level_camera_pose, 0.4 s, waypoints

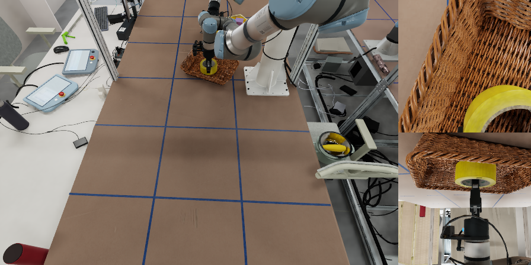R 71 755 1376, -14 18 -97, 99 0 -14, 88. L 52 936 1137, 0 100 1, 4 -1 100, 22. Camera 988, -1 82 57, 100 1 0
R518689594486518403599500486088 L513734534500600501504499600022

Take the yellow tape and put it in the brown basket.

R516689601485518403599500485088 L513733535500600501504499600042
